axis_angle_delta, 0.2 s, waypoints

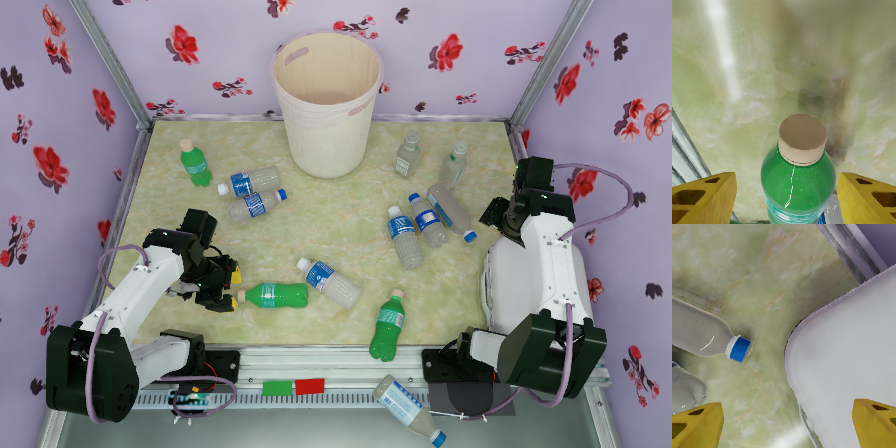R 261 -395 171, 34 -25 -91, -58 -81 0, 66. L 149 220 75, -3 -34 -94, 100 -1 -3, 50. Camera -165 0 946, 49 -1 -87, -1 -100 1

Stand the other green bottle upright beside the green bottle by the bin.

right rotation: 0.19 -0.31 0.93 0.1; gripper: 6.6
left position: 1.5 -0.8 -2.6; rotation: -0.13 -0.98 0.12 3.4; gripper: 4.9
